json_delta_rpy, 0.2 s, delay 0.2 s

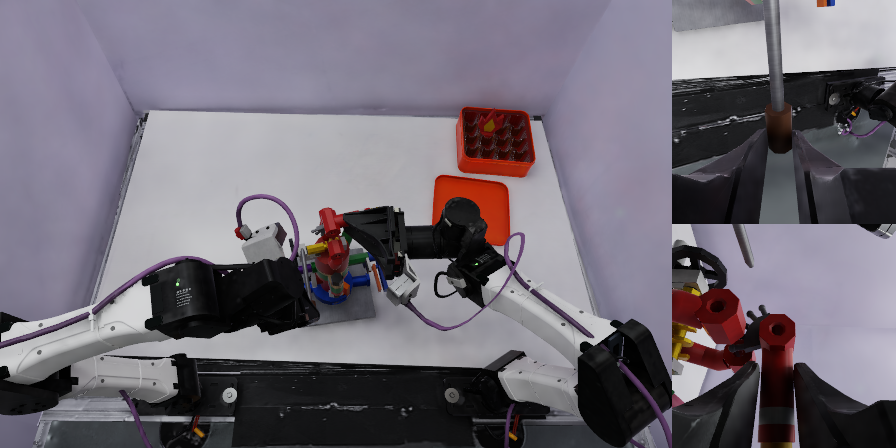R 233 -14 286, -1 100 -4, -1 4 100, 24. L 88 57 254, 45 -44 -78, 6 -85 52, 17. Camera -166 15 965, 51 0 -86, 0 -100 0

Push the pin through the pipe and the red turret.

{"right": {"grip": 0.00}, "left": {"position": {"x": -11.5, "y": -14.8, "z": 0.0}, "rotation": {"roll": -2.7, "pitch": 1.1, "yaw": -0.2}, "grip": 0.00}}
